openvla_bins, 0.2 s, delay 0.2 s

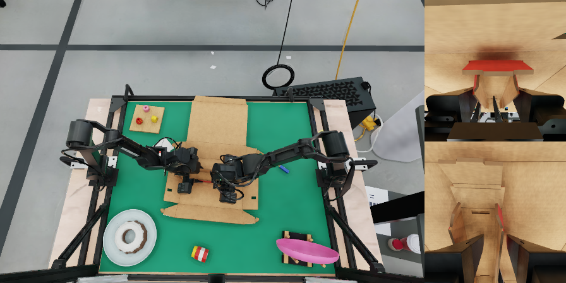R 42 167 1013, -37 34 87, -10 91 -40, 28. L -48 140 1026, 71 35 61, 12 -91 39, 48. Camera 1012, -1 -40 -91

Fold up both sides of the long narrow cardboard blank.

127 127 127 129 125 129 89 128 128 128 129 129 129 128
